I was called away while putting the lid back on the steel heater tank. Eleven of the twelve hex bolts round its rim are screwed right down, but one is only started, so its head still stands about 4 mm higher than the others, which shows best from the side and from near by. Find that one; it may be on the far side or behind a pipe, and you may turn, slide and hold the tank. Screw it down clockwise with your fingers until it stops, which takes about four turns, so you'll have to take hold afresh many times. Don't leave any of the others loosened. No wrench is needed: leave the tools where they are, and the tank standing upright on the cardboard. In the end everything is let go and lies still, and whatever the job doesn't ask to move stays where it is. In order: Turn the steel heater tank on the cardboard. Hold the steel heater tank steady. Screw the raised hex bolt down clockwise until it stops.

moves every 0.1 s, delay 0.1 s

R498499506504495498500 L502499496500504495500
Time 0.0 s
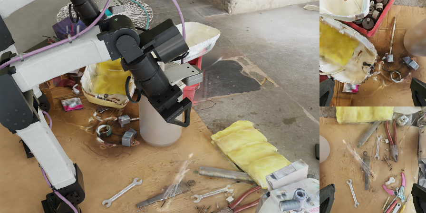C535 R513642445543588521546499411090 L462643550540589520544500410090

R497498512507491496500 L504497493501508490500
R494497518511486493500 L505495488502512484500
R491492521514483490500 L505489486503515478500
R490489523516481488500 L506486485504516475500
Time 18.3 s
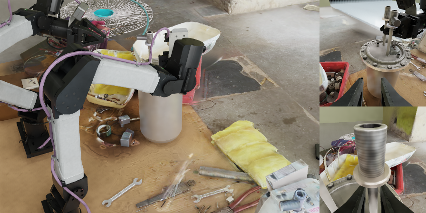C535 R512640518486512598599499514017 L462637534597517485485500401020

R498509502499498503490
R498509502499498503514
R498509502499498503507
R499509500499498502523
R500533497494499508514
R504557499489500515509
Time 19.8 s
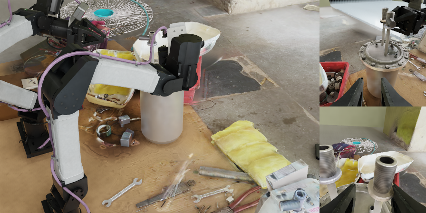C535 R512637518484507598598493517040 L462637534597517485485500401020

R500509499496501505500
hold
R501497500
R502495501
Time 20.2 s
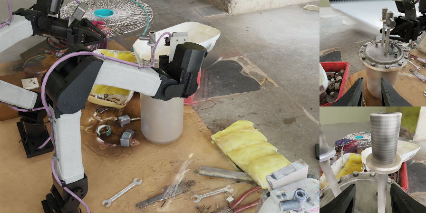C535 R512643517483512598599502517040 L462637534597517485485500401020

R502494501
R502494501
R502494501
R501494501
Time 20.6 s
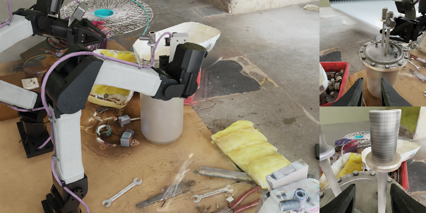C535 R512643517483512598599503517040 L462637534597517485485500401020

R501494501
R500495500
R500497500
R499498500
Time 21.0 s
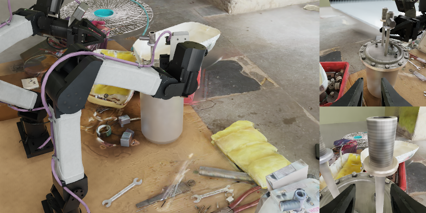C535 R512642518484512598599502516040 L462637534597517485485500401020

R499498500
R499498500
R499498500
R499496491
R499494481501498500500
R501492470500499500500
R504494461
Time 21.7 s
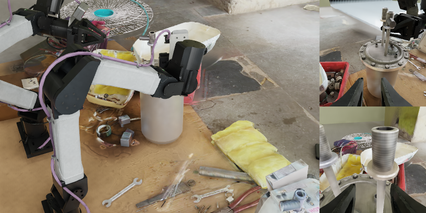C535 R512640516484511598599499516040 L462637534597517485485500401020

R502499462498504504500
R499502466497508505500
R491506474497514506500
R488511480496520506500
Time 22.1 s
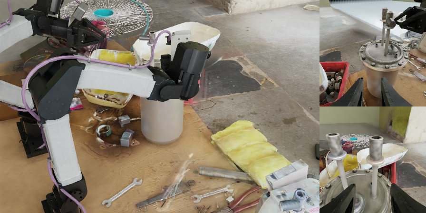C535 R514635504491511599600496509040 L462637534597517485485500401020

R489514485496525507500
R492513488496528506500
R491511492497529505500
R493512492497530505500
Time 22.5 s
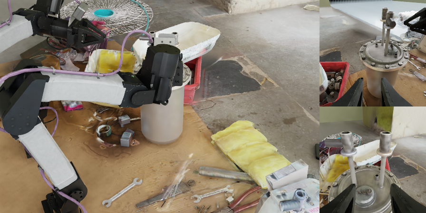C535 R507635500512513598599498488040 L462637534597517485485500401020

R495514492497532505500
R497516492496533506500
R498518493496534507500
R500520493495535508500
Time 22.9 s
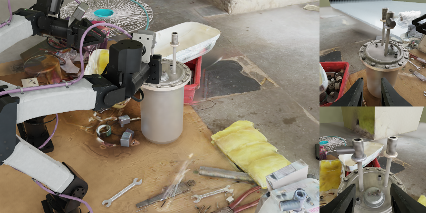C535 R498632500535511593594496466040 L462637534597517485485500401020

R500521495495536508500
R501522495495536507500
R501521497495536506500
R502517497496536505500
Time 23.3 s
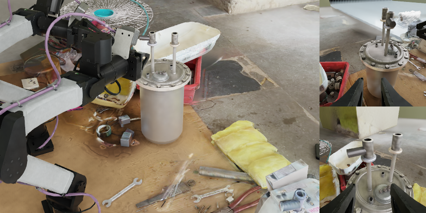C535 R491633503555514582583499445040 L462637534597517485485500401020

R504514500497534504500
R505506500498531503500
R506502498500527502500
R507501495500520501500
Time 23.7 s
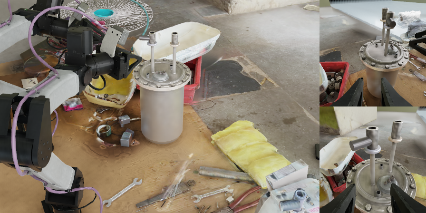C535 R487636507573519566568499426040 L462637534597517485485500401020

R506504496499515501500
R504506498498510500500
R500507503497507501500
R499508505497506501500
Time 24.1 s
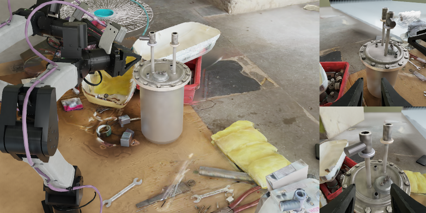C535 R487635506580518558558500419040 L462637534597517485485500401020

R498507506497505501500
R498508506497505501500
R499508504497504500500
R501508502497504500500
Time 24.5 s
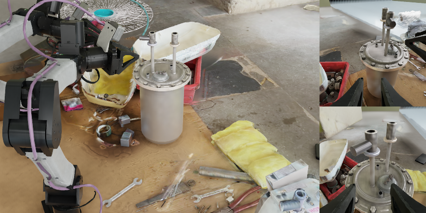C535 R486635509581519555556500417040 L462637534597517485485500401020

R502507501497503500500
R502506501498503500500
R501506501498502500500
R501507501498502500500
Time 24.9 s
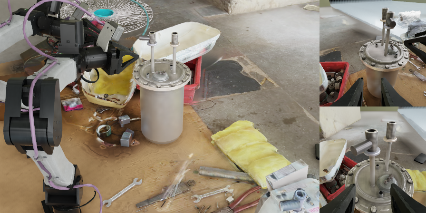C535 R486636509582519554555500416040 L462637534597517485485500401020

R501506501
R501504500
R501502500
hold
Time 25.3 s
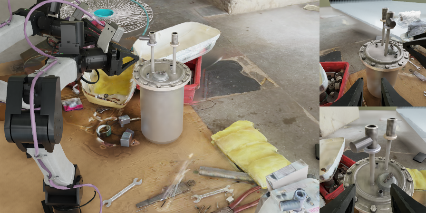C535 R486637509583520552554498416040 L462637534597517485485500401020

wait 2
R506501507501499498500
R512502513503498496500
R519505520504498494500
R522508522504497494500
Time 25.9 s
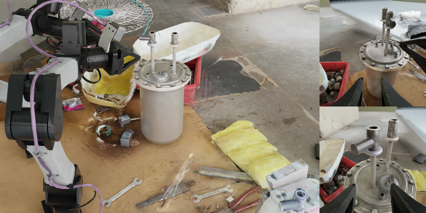C535 R487637510583519552553498415040 L462637534597517485485500401020

R517507519504497495500
R514504516504496496496
R512500513504496497500
R513502511502497498500
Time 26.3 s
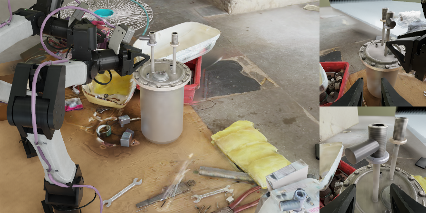C535 R493640516584514552553498415039 L462637534597517485485500401020

R511504510501497498500
R507502508501497499500
R506499507501497499500
R507498506
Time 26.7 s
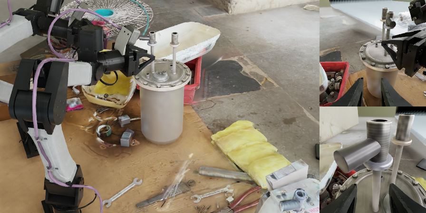C535 R497642518584513552553498415037 L462637534597517485485500401020

R509498507
R509497507502499499500
R507496507
R505495506502498499500
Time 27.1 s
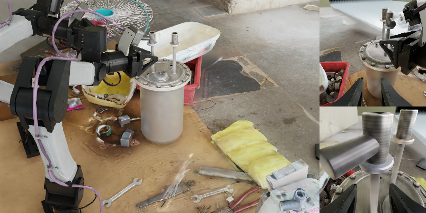C535 R499643519584514552552497415037 L462637534597517485485500401020

R503494504502498499500
R502493503502498498500
R502494503502498498500
R501494503502498499500
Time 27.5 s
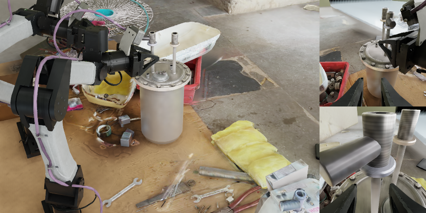C535 R500643519585514552552497415037 L462637534597517485485500401020

R501495503502498499500
R501496503
R501497502
R501498502
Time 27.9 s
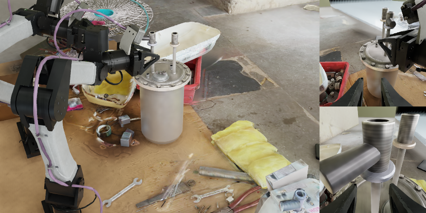C535 R500642520584513552553498415037 L462637534597517485485500401020

hold
hold
hold
hold
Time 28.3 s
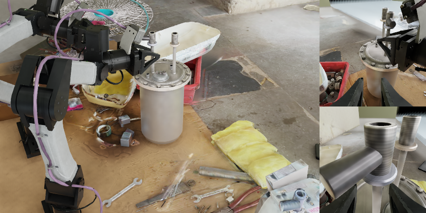C535 R501642520584512553554498416037 L462637534597517485485500401020

hold
R500500499500500500463
R500501499500500500463
R499494500502500499485
R499486500504501498485
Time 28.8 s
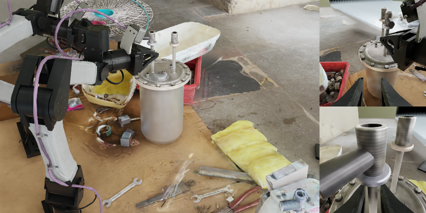C535 R501641520584512553553499415017 L462637534597517485485500401020

R501479500506501498484
R502472500508501497490
R502469502508501497490
R502465502509500497490
R502463502509498496490
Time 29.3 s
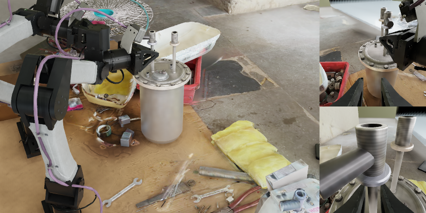C535 R501641521584513553553498415017 L462637534597517485485500401020

R501462502510496496490
R499461502510492495490
R497461502511487495490
R494460501511482494490
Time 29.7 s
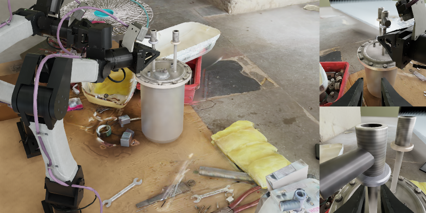C535 R502641522582514555556497417017 L462637534597517485485500401020

R491459500512477494490
R488458498513474493490
R484457499513472492490
R482456500513471492490
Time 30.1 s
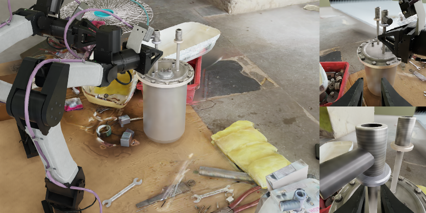C535 R504641521572515568569497428017 L462637534597517485485500401020

R480456500513470491490
R479456500513469491490
R476456500513469491490
R475457501513468491490
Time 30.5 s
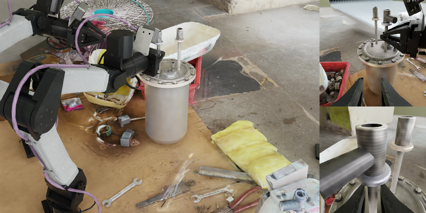C535 R505641520555516582583497444017 L462637534597517485485500401020

R474458500512468491490
R472460500512467491490
R471461500511466491490
R471462501511465492490
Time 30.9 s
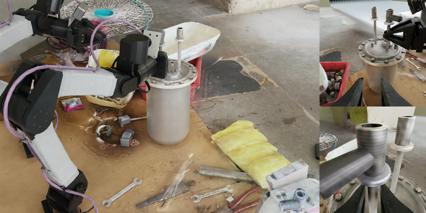C535 R506641518540516590592497460017 L462637534597517485485500401020

R472463502510465493490
R472465503510464493490
R470466503509464494490
R470468502509464495490
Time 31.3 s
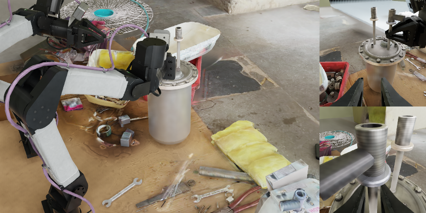C535 R506641516517515597599497483017 L462637534597517485485500401020

R469470501508464495490
R469471500508467496490
R470471500507470497490
R471472499507475497490
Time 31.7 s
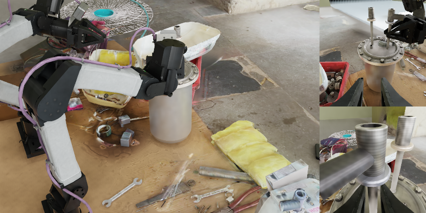C535 R507641517497514599600497503017 L462637534597517485485500401020

R472472499506479498490
R473472498507482498490
R474473498507484499490
R475472498507486499490
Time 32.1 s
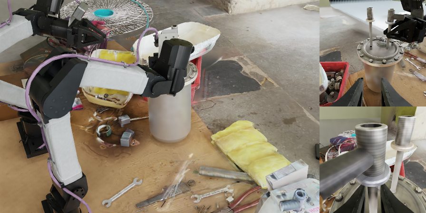C535 R506641517489515598599497511017 L462637534597517485485500401020

R475472499507487499490
R475472499507487499490
R475472499507487499490
R476473499506487498490
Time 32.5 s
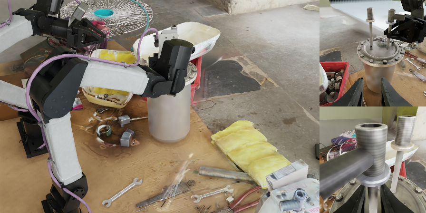C535 R506641517488514598599497512017 L462637534597517485485500401020

R479473499507489497490
R484474499507491495490
R490475498507494493490
R497476498507498490490
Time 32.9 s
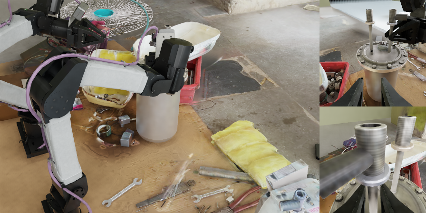C535 R500640517477513596597506522017 L462637534597517485485500401020

R502478498507501489490
R506479499507503488490
R506481499506503488490
R505483499505503490490
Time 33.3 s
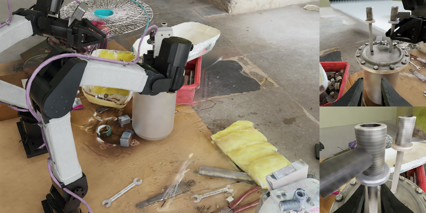C535 R499639517474511596596506526017 L462637534597517485485500401020

R504487499504503492490
R504493500503503495490
R505500501501503497490
R506504501
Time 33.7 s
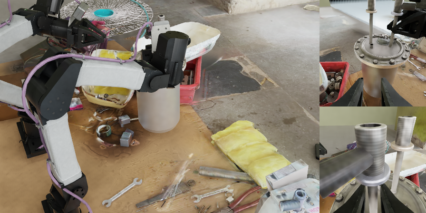C535 R498634517475509596597497526017 L462637534597517485485500401020

R505505501
R504505501
R503505501
R502504501
